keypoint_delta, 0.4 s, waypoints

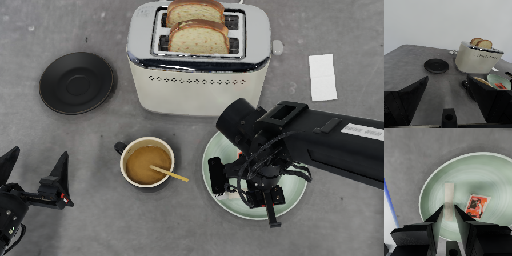R 112 686 221, 1 100 0, -12 1 99, 24. L -253 569 241, 24 21 95, 96 -19 -20, 88. Camera 703, -1 89 45, 100 1 0

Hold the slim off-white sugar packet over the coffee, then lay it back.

R497488502497500523502499476 L500500500
